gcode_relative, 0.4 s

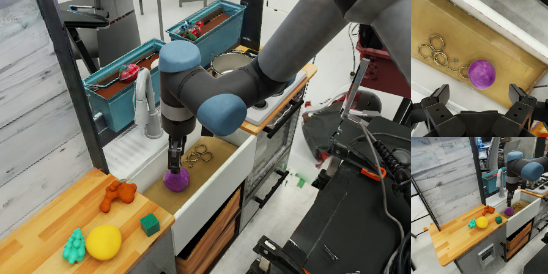R 676 1 12, 8 0 -100, -57 82 -5, 85. Camera 241 406 660, 46 -54 -70, -76 -65 0

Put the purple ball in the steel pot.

G91 G1 X-0.1 Y4.3 Z-19.4 A0.6 B-0.2 C-2.4 S84.9
